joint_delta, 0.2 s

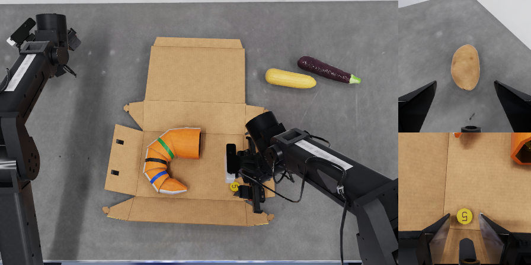R joints 27 104 61 -37 -22 -62, 277 -89 15, -2 41 -91, 100 2 -2, 40. L joints 3 136 116 -30 -26 -44, 599 396 70, 54 45 -71, 76 -62 19, 85. Camera -15 -15 848, 46 2 -89, 2 -100 -1

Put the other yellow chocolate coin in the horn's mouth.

R501507495512499501501 L500500500500500500501
